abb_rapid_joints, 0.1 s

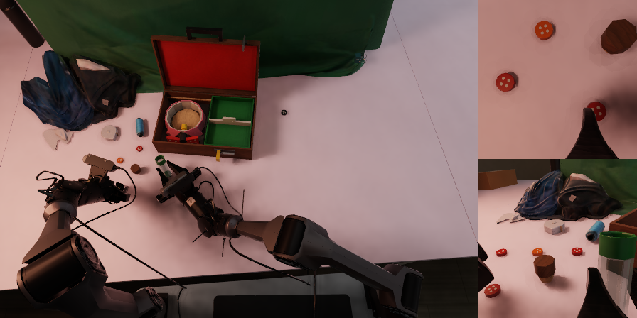R joints 66 153 -107 41 -44 -26, 374 266 55, 79 61 -7, 60 -79 -8, 28. L joints 33 98 -50 -37 35 83, 329 403 50, 41 -16 -90, -38 -92 -1, 37. Camera -2 56 903, 42 -1 -91, -7 -100 -2
T_ROB_R: MoveAbsJ [65.6,152.7,-107.3,40.9,-44.1,-25.5], vmax, fine, tool0;
T_ROB_R: g_MoveTo 27.6;
T_ROB_L: MoveAbsJ [33.4,97.8,-49.9,-37.2,35.4,83.2], vmax, fine, tool0;
T_ROB_L: g_MoveTo 37.3;

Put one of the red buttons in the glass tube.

T_ROB_R: g_MoveTo 17.4;
T_ROB_L: MoveAbsJ [34.8,97.6,-51.5,-33.6,38.3,81.8], vmax, fine, tool0;
